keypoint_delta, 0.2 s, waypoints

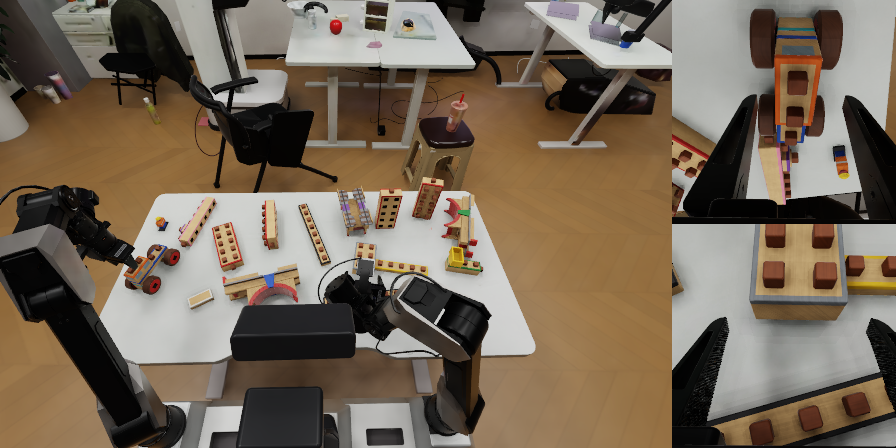R 83 750 412, 12 50 86, 99 1 -15, 85. L -539 679 406, 1 100 2, -97 0 25, 52. Camera 804, 1 78 63, 100 -1 0

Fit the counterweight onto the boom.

R500501501496500502505500499 L500500500496500501504500499
